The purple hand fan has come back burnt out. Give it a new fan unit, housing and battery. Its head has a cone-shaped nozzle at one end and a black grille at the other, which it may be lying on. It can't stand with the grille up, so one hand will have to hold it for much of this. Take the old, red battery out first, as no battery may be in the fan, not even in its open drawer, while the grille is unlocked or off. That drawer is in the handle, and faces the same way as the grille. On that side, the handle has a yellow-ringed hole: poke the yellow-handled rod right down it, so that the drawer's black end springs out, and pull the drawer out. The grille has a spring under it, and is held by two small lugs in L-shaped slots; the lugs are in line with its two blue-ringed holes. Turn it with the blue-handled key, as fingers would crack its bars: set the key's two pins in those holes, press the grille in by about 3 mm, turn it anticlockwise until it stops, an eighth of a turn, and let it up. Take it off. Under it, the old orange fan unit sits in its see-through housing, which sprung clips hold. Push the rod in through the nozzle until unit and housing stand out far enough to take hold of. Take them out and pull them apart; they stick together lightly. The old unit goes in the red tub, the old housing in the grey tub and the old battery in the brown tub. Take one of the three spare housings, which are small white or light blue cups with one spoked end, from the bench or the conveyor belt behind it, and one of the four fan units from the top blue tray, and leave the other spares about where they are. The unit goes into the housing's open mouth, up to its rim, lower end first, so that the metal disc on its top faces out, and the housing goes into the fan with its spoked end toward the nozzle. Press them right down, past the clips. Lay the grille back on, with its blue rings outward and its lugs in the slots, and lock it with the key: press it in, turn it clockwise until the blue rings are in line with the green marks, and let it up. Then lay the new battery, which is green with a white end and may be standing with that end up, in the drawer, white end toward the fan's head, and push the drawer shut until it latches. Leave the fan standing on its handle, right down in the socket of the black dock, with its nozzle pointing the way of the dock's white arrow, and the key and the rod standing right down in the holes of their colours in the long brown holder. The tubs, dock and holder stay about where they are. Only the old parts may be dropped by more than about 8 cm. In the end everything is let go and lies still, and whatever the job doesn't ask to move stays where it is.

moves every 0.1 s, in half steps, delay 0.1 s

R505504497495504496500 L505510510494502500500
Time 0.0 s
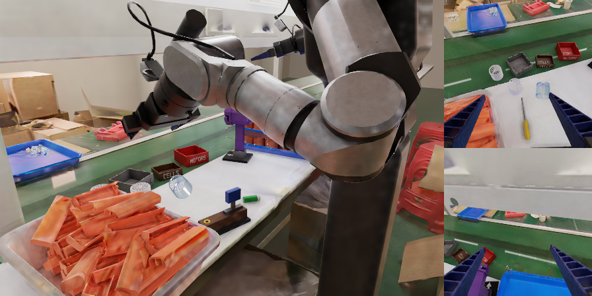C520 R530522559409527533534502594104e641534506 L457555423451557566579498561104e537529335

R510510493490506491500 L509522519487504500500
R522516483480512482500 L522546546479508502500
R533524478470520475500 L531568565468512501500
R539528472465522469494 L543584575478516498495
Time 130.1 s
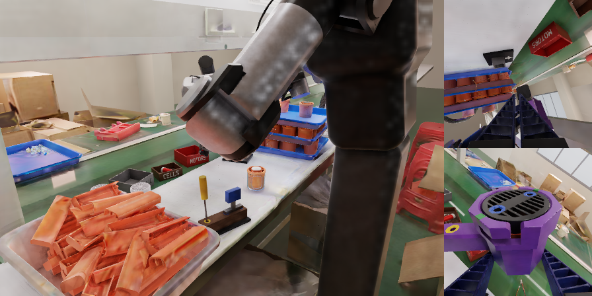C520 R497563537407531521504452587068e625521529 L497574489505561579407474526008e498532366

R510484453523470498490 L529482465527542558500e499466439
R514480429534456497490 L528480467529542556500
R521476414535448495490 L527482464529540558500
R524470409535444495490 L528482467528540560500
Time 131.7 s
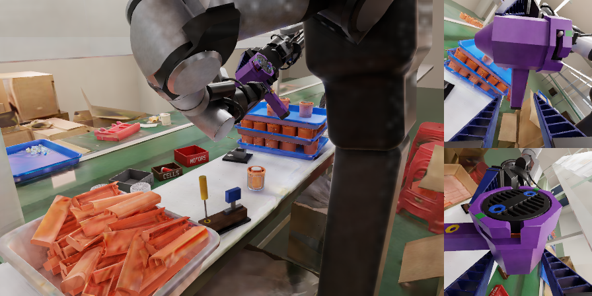C520 R516534484444535425437423511068e620483543 L528542470551501586563432463054e483503357

L499506496504502514500
L494510498
L494512498
L494514498
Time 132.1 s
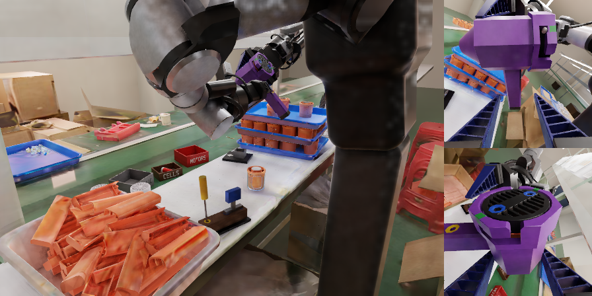C520 R516533484444535425437423511068e620483543 L529541470554500584567438458056e483503357

L494514498
L494514498
L494510498
L497508497
L497506497
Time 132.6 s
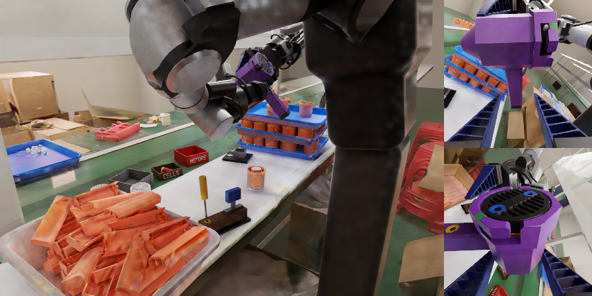C520 R516533484444535425437423511068e620483543 L529542470553501585567439458056e483503356

L498504499
hold
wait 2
L505500512
L512500522
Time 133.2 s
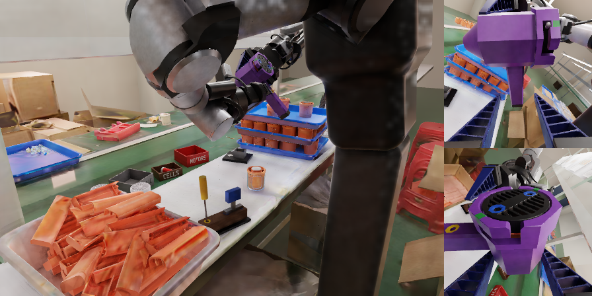C520 R516533484444535425437423511068e620483543 L528543470553502585568439459056e483503357

L523498536
L526498545
L526496539
L520496531
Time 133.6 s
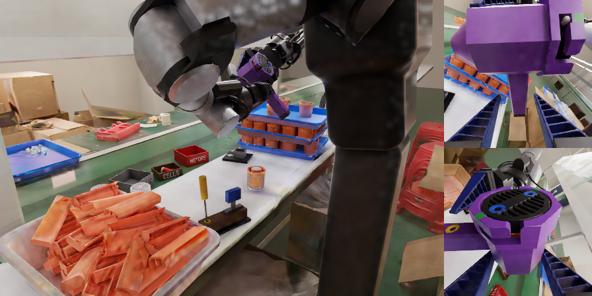C520 R516533484444535425437423511068e620483543 L532543477553502585568439459056e482507361

L514498523
L511496520
L507498512499498498460
L504496507499500498460
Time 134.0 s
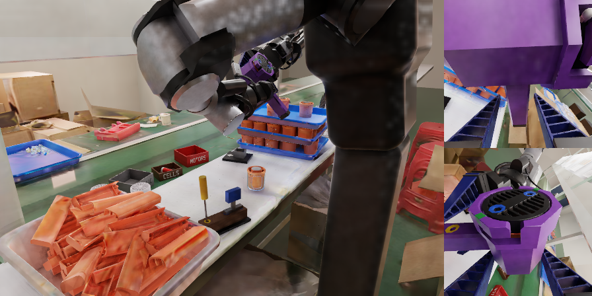C520 R516533484444535425437423511068e620483543 L535544481552503585569440460044e482510365

L504496501501500498460
L502498501501500498471
L502498501501500498471
L501498502501500498471
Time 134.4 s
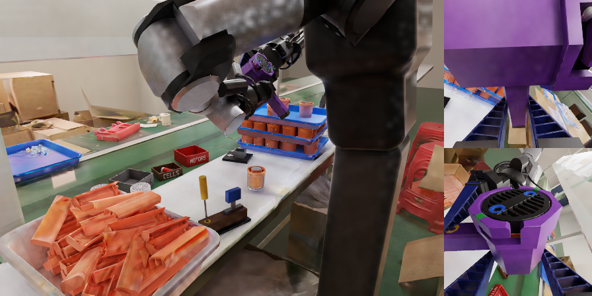C520 R516533484444536426437423511068e620483543 L535543481553502585568439459030e482511365

hold
hold
hold
hold
R500500500500500500522
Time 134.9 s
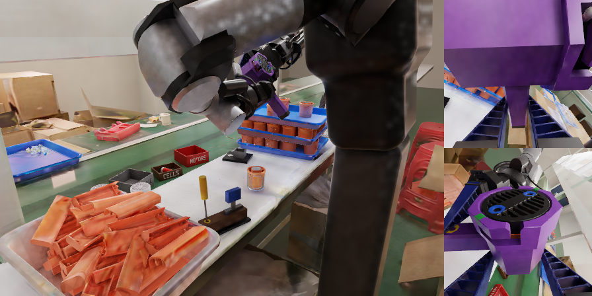C520 R516534484444536426437423511068e620483543 L535543482553502585568439459030e482511365

R500500500500500500522
R500500500500500500518
hold
hold
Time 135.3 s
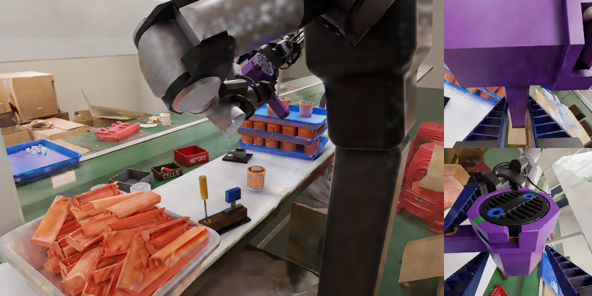C520 R516533484444535425437423511088e620483543 L535544482552502585568439460030e482511365

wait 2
R507496510
R513492518
R526490539499502498500
R539488553495504494500
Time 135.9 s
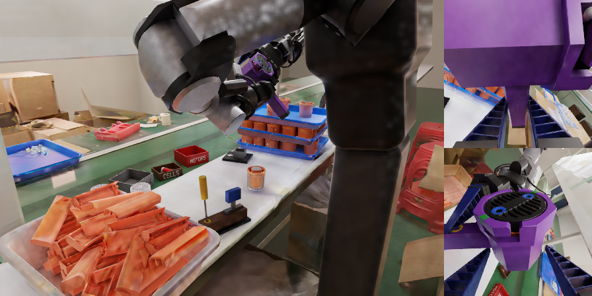C520 R518532486444535425437424511088e622481542 L535543482552502585568439459030e482511365

R544512557489516480500
R548536549480526467500
R553566540470536454500
R556586535464544446500
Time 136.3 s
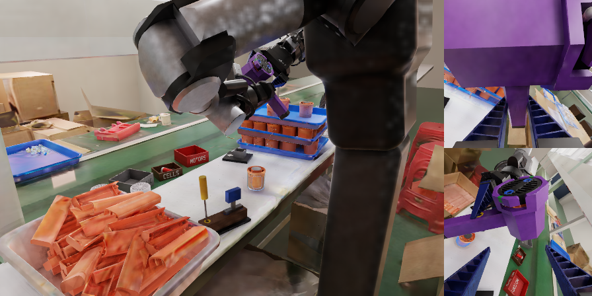C520 R527535496440537429427438529088e630477540 L535543482552502585568439459030e482511365

R558596531463546441494 L495506509501500504490
R558596531463546441494 L492512519500498508490
R552586530466542446495 L481532542501496519490
R547578530468538451500 L472544561502496528490
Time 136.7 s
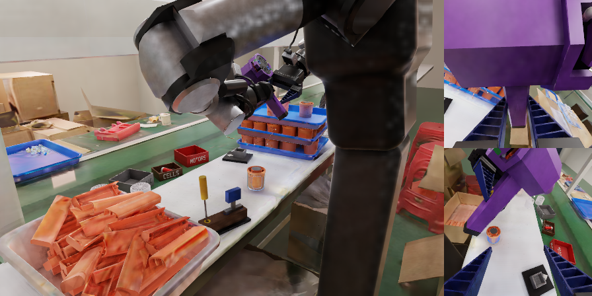C520 R537554503435545438426482564083e634476539 L534545485552504586570441460030e482512368

R533554522480526467500 L462560581503494538490
R521536512489516480500 L457568592506494545490
R511518505495506490500 L453572597506494545490
R505508504 L451572598504492545490
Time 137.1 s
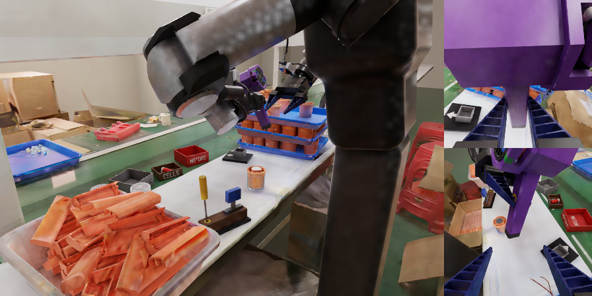C520 R543563506435550442436506577082e634476539 L528557501546514588584463461030e482517381

L450572600503492547490
L453572599503492547490
L459566578504494537490
L467560557503496526490
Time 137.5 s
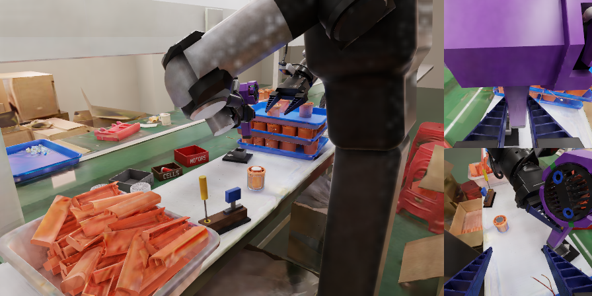C520 R543564507436551442437507577082e634477539 L519570521536524590593491465030e486523398

L477544529500496515490
L489532509500498506490
L494518500
L496508501
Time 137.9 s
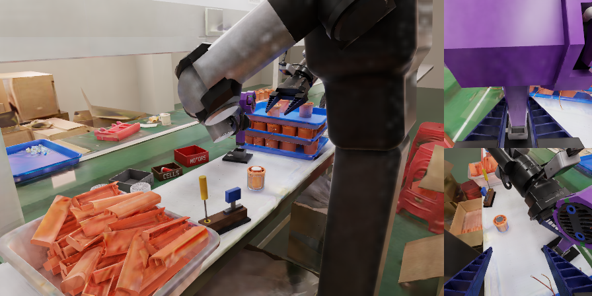C520 R544564507436551442437507577082e634477539 L516578526533526591594499466030e491527404

L496502501
hold
hold
L498510501
L499520502
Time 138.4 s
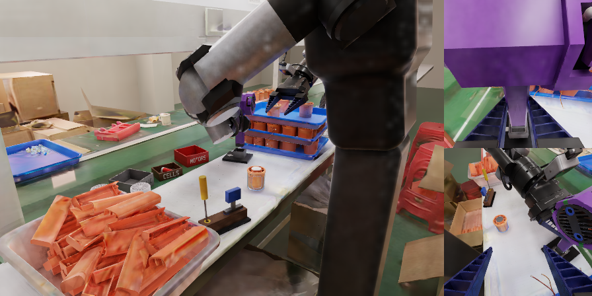C520 R544564507436551442437507577082e634477539 L516579526533526591594500466030e492527404

L500524500
L498522499
L496518499
L498518499
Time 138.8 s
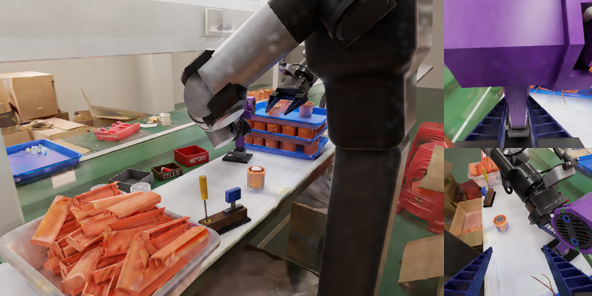C520 R544564507436551442437507577082e634477539 L516583526533526591594500466030e494529406

L498520499
L498524499
L498526499
L498528499
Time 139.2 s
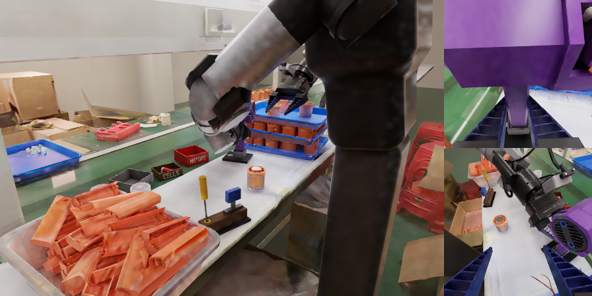C520 R544564507436551442437507577082e634477539 L516587526533526591594500466030e497531407

L498516499
L498506499
hold
hold
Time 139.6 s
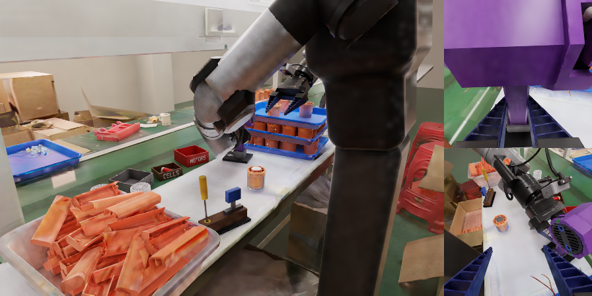C520 R544564507436551442437507577082e634477539 L516590526533526591594500466030e498532408

R497502495497508497500 L498502499499502502527
R496506491492514491500 L498502499500502500527
R494512477483530480500 L496500486500500500523
R488516471477544472500 L490504470498498499506
R486516461470552468500 L485502464
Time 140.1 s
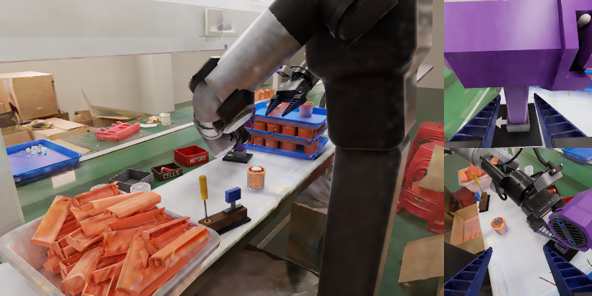C520 R542566505432553450452520586082e634477539 L516589525533525591594500466055e498532407

R485516458468556466500 L487500465
R484518456467556463500 L484498454
R482518453466556465500 L480498440
R484518454467556463500 L477498414493500504500
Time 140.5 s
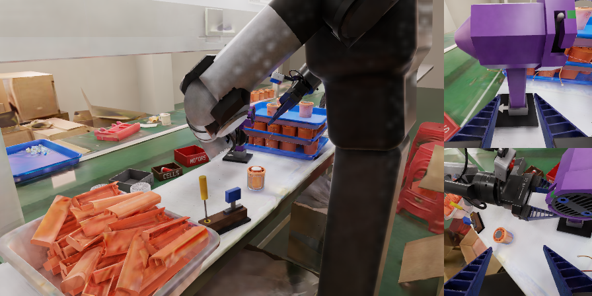C520 R538570498429562466499547588082e631477540 L512588517533526591594500466056e494531397

R487518452467556463500 L478498396485500508500
R484518456469556464500 L483498380477498506500
R484518456466556465500 L491498374476498505500
R481516457468556466500 L489496372475498507500
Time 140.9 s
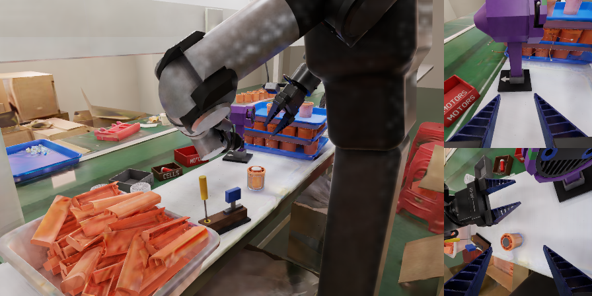C520 R536576490436574480549560564082e620484543 L507588495529538588595502468056e485521380

R481518457469558464500 L489496374475498507500
R481516457468556466500 L493498379475498507500
R480516461468556466500 L499502383476498505500
R479518465469558464500e442558483 L524514405482500503511
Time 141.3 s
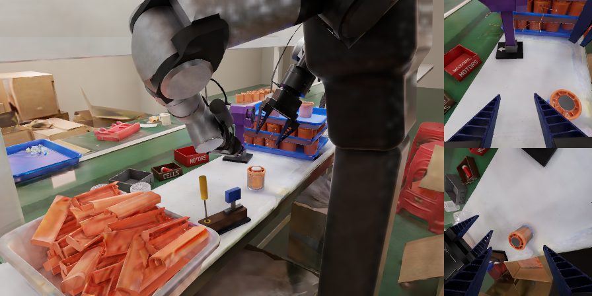C520 R533580481451586485583551520082e607494542 L504587470524554580595503469056e481506365

R478518462469558464500e448560479 L545528424489502501511
R480520463469560464500 L570540445497508497520
R479520465469558464500 L575546464499508496515
R480518467472554467500 L562536481499506496511
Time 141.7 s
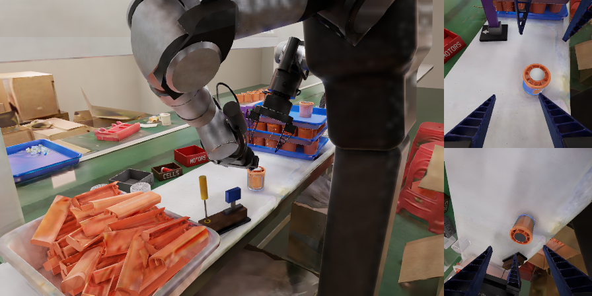C520 R530584473469593481593525472082e596505539 L514593457526559576594501466074e483504357

R483518472474550469500 L536526485
R490512478481534480500e489536480 L513514491
R493508490489522486500e498528487 L504506495
R498504493493510494500
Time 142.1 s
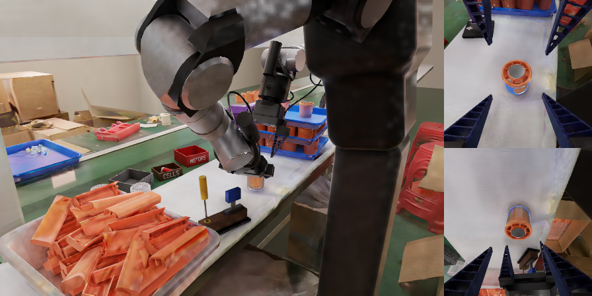C520 R527587467480594474582502443082e591511535 L521597455529559576594500465081e486509356

L499502498
L499502498
hold
hold
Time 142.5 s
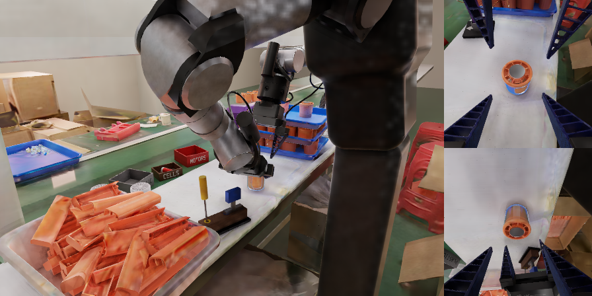C520 R527588467480594473581500441082e591513534 L521597454529559576594500465081e486510356

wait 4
R499512498 L504508509
R495526494 L507516519
R495542490 L515524534
R495550490 L515530540
R496542491 L514528537
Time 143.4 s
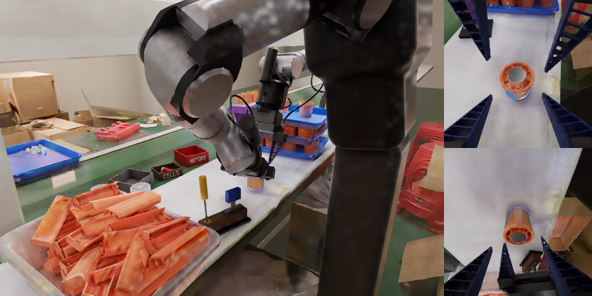C520 R525593466480594473580500441082e590516532 L523600459529559575593500464081e486513360

R498530491 L509526532
R500516494501500498460 L509520526
R501508496501500498460 L508516521
R500502500500500500460 L505510512500500500460
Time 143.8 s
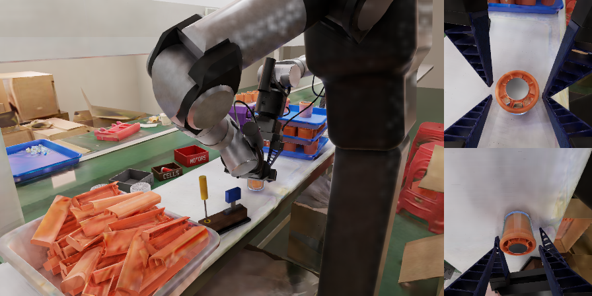C520 R525598465480594473580499440061e589519530 L525605465529559576593500464081e487519365

R500502500500500500460 L503506505501500498460
R500502500500500500460 L501502502501500498460
R501502498500500500460 L501500502500500500460
L501500502500500500460
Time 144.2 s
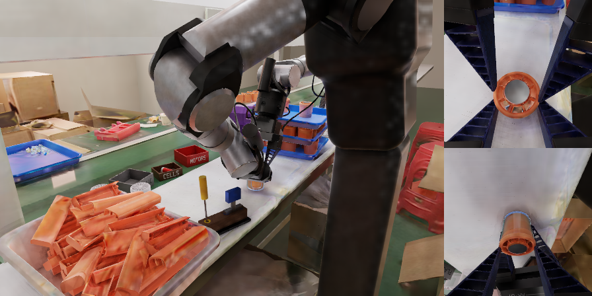C520 R525598465480594473580499440054e589519530 L525606466529559576593500464055e487520367

L501500502500498500460
R500492500
R500486500
R501478498
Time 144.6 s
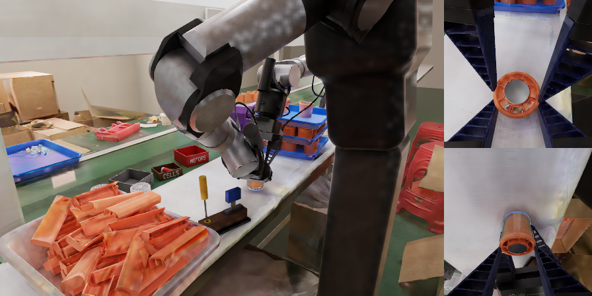C520 R525598465481594473580499440054e589518530 L525606466529559576593500464055e487520366

R499472498
R499462498
R499452498
R497446497
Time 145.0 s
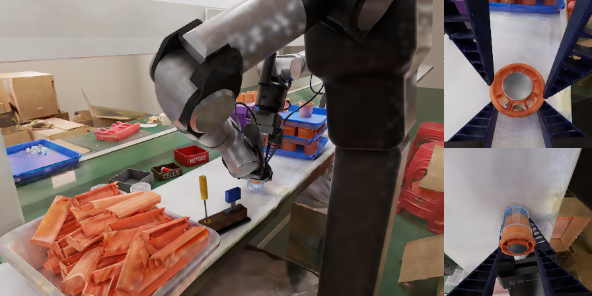C520 R525592465481594473580499440054e589516532 L525606466529559576594500465055e487520367

R497444497
R496454499
R496466499e499496502
R498482499e501504498
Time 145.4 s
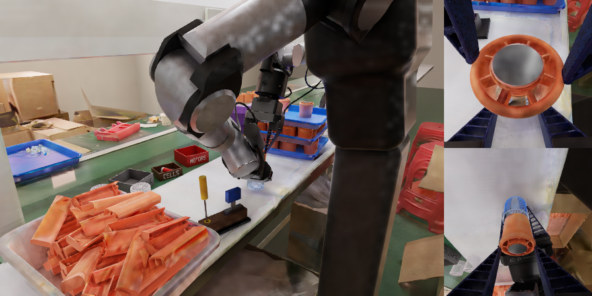C520 R525583465481594473580499440054e588512533 L525606466528559576594500465055e487520367

R499492496
R499496496
R499496498
hold
hold
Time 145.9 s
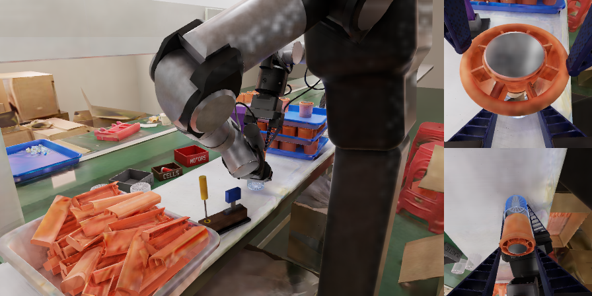C520 R525582465481594473580499440054e588512533 L525606466528559576594500465055e487520367

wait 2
R495498511506496500490
R489494522510492501490
R475486549520484502490
R467482572529478502490
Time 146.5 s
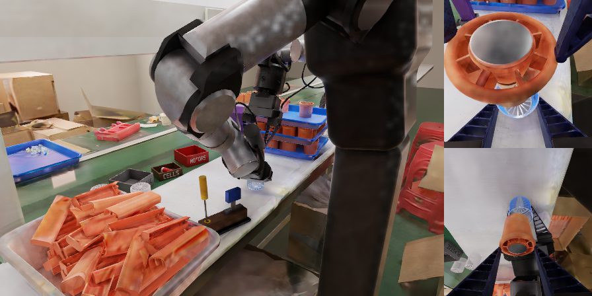C520 R523580468481596477583503445054e585510533 L525606466528559576594500465055e487520367

R450476594539472503490 L498480499
R445476605543468502490 L494460500
R434480606542472506490e463474491 L455448510501490502490
R429490600538476507490e470488487 L420450516501482502490
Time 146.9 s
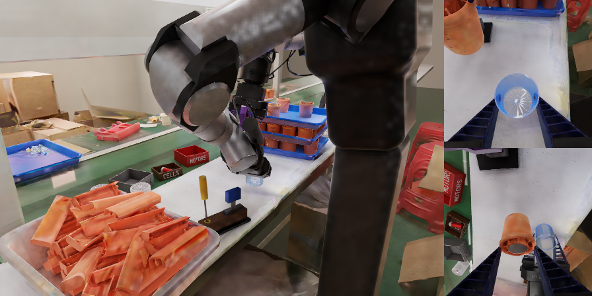C520 R514576487481598500593517467054e577502533 L523601466527559576594501466055e485516366

R422502590531484509490 L391452523503476505490
R415508586528488512490 L384454525502476507490
R411522578521494512490 L381462522501474504490
R402530572517500513490 L378466519501472504490
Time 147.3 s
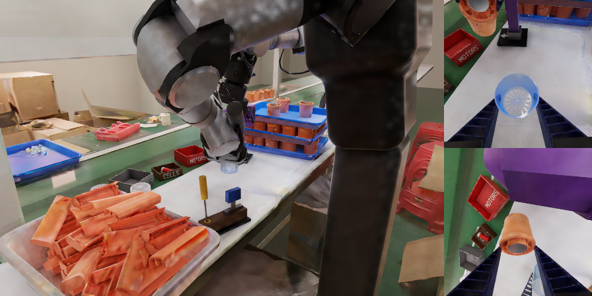C520 R497576504473595518594530484054e571501530 L502592470513559580598505481055e482509364

R401538569516502515490 L373476513501468504490
R399538568514502517490e467536457 L374480509499466502490
R421542558511502514490e472536459 L374488503498464499490
R441544545507506510490 L372492502498464499490e498504506
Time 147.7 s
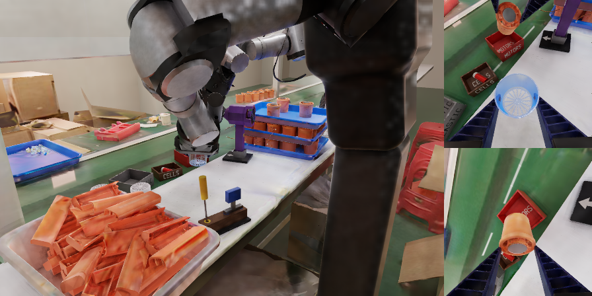C520 R476583517462588527590542489054e564505523 L477588473493559580600507503055e480505364

R472544525505504504490 L372502496499462498490e502512509
R494546513 L373508494499460498490
R502538507 L372516488497458495490
R503528505 L372516488498458493490
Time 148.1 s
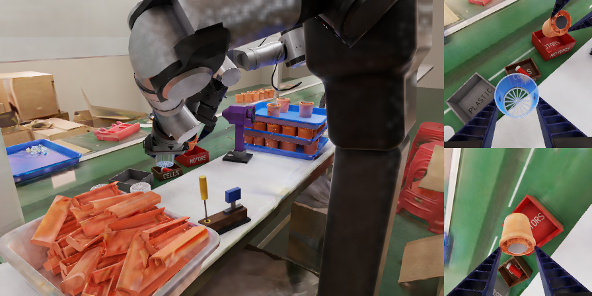C520 R470592521460587530589545488054e561510517 L448590471471561573594505533055e480507368

R501514504500500500522 L383522487498460493490
R503508505500500500522 L395524488497464495490
R501504502502500501519 L435536494497478495490
R501502502 L466544496499488498490
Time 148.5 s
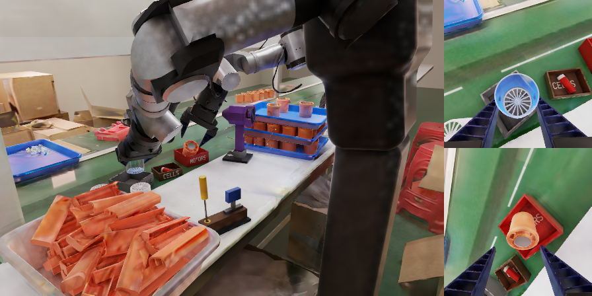C520 R470594521460587530588545488073e561511516 L429594469458564564585503553055e479510374

R501502502 L490540497e515536513
L499530498e515530506
L498514499502498501521
L499508502500500500521
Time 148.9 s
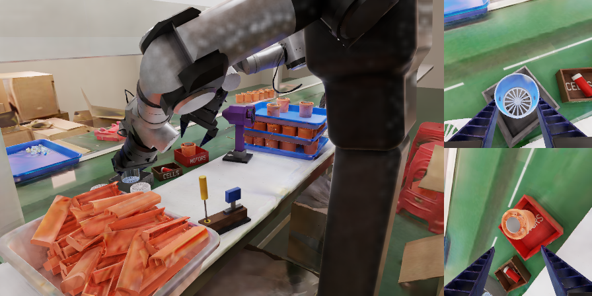C520 R470594521459586530588545489074e561511516 L426601469456564562583503556055e481515378

L499502502501500498518
hold
hold
hold
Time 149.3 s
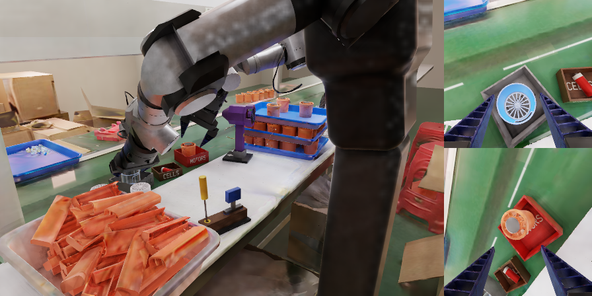C520 R470594521460586530588545489074e561511517 L426601469456564563583502556074e481515378

hold
R502490499 L502492499
R505478497 L503484497
R509450492 L506464495
R508428488 L506448493
R507418483 L508442494
